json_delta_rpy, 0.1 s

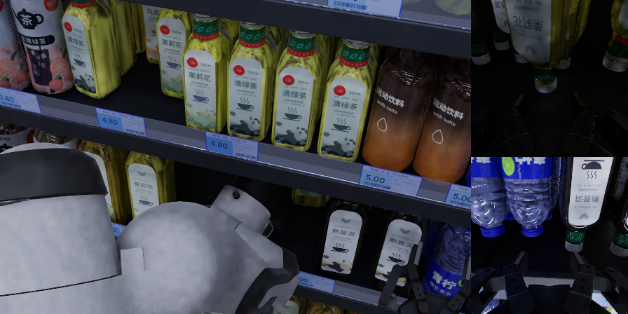R 420 -418 154, 97 -6 24, 7 100 0, 56. L 621 -170 166, 87 -30 40, 35 94 -4, 56. Camera -116 -291 809, 68 21 -70, 30 -95 0

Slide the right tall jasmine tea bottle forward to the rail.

{"left": {"position": {"x": 0.1, "y": 0.3, "z": 0.0}}}
